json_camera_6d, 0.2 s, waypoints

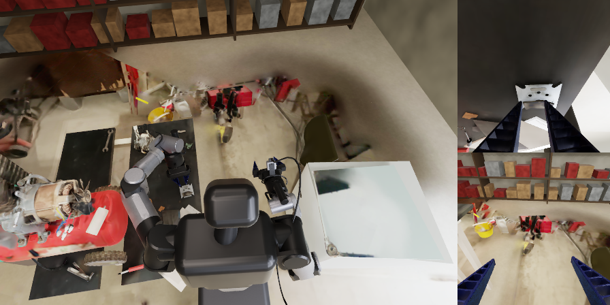R 189 41 1292, -20 -69 69, 98 -21 7, 103. L -249 168 1331, 10 73 68, 96 -25 12, 32. Camera 1272, -2 -50 -86
{"right": {"position": [0.189, 0.041, 1.292], "rotation": [-0.093, -0.691, -0.717, 0.975, -0.208, 0.074], "gripper": 0.103}, "left": {"position": [-0.249, 0.168, 1.331], "rotation": [-0.259, -0.636, 0.727, 0.960, -0.249, 0.124], "gripper": 0.032}}

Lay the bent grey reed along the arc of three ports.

{"right": {"position": [0.189, 0.041, 1.292], "rotation": [-0.093, -0.691, -0.717, 0.975, -0.208, 0.074], "gripper": 0.103}, "left": {"position": [-0.287, 0.148, 1.332], "rotation": [-0.340, -0.612, 0.714, 0.932, -0.322, 0.168], "gripper": 0.059}}
